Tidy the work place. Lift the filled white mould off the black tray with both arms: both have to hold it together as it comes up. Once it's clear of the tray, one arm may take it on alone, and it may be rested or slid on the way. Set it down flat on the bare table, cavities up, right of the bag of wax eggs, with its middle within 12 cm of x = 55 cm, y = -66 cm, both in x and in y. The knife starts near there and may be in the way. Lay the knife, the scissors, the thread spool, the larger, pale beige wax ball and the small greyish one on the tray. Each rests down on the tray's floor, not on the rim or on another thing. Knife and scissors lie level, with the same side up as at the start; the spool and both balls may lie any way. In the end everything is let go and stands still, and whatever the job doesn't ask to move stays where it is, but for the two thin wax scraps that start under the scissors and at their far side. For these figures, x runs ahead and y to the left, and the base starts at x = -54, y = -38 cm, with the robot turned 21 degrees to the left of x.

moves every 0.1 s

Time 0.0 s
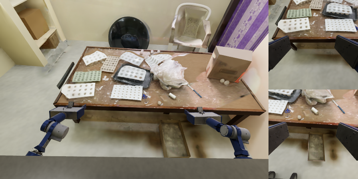C549 R596689361499569572600499502086e600635233 L405683369501566575600501497086e397636239 E500548

B505499501
R501503498 L500498502 B510499500
R501503497 L500498502 B515499499
R501502498 B518498499
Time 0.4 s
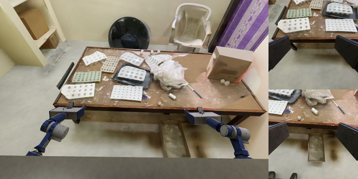C549 R600682362499569572600499502086e604629234 L410676369501566575600501497086e402629239 E500548

R501502499 B519498499
R501501499 B519497500
R501501499 B518497500
B518497499
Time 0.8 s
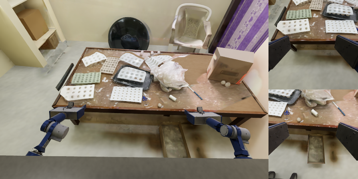C549 R598688362498569572600499503086e603635234 L407683368501566575600501498086e400635238 E500548

B518497499
B518498499
B519498499
B519498499
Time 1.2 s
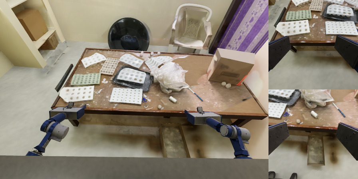C549 R599688364498569572600499503086e603634236 L408682370501566575600501498086e401635240 E500548

B519497500
B519497499
B518497499
B518497499
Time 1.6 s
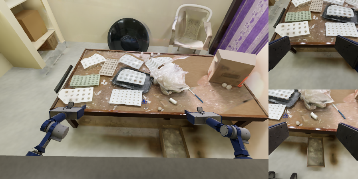C549 R602686364499569572600499502086e606633236 L411680370501566575600501498086e404633240 E500548

B518497499
B518497499
B519497499
B519497499
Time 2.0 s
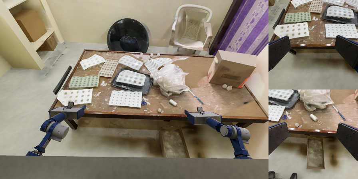C549 R594687362499569572600499502086e598634234 L403681370501566575600501497086e395634239 E500548

B519497499
B519498499
B518498499
B518498499
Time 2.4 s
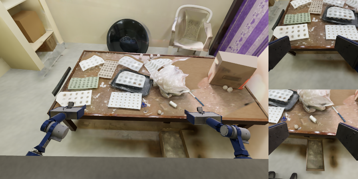C550 R596690362499569572600499502086e600636234 L405684369501566575600501497086e397637239 E500548

B518497499
B518497499
B519497499
B519497499
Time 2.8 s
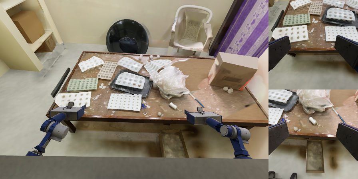C549 R604686362499569572600499502086e608633234 L413681369501566575600501498086e406633239 E500548

B519497499
B519497499
B518497498
B518497499
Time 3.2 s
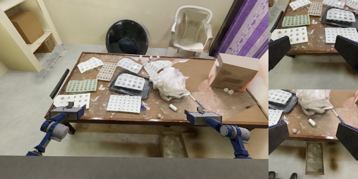C550 R595685361499569572600499502086e599632233 L404680368501566575600501498086e396632238 E500548

B518498499
B518498499
B519498499
B519497499
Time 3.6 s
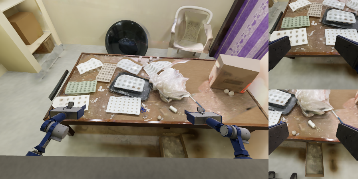C550 R597688361499569572600499502086e601635233 L406683368501566575600501497086e398635238 E500548

B519497499
B519497499
B518497499
B518497498
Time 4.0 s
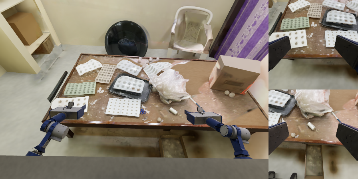C549 R597688364498569572600499503086e602635236 L406683370500566575600501498086e400635240 E500548

B518497499
B518497499
B519497499
B519498499
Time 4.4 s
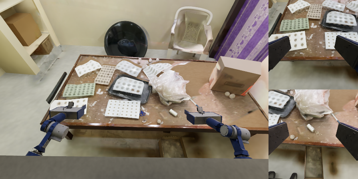C549 R596687363499569572600499502086e600634235 L405682370501566575600501497086e398634240 E500548

B519498499
B519498499
B518497499
B518497499
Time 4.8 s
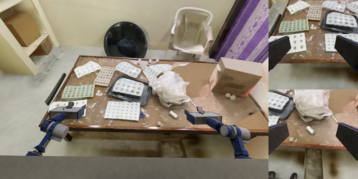C550 R595691362499569572600499501086e598638234 L404685370502566575600501497086e396638240 E500548

B518497498
B518497499
B519497499
B519497499
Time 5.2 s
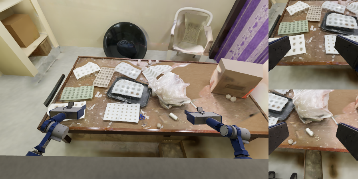C549 R595687362499569572600499502086e599634234 L404681370501566575600501497086e396634240 E500548

B519497499
B519497499
B518498499
B518498499
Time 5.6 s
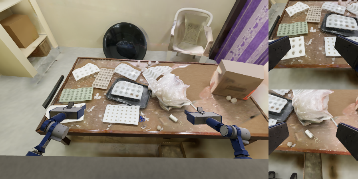C550 R602685363498569572600499503086e607632235 L411680369500566575600501498086e404632239 E500548

B518498499
B519497499
B519497499
B519497498
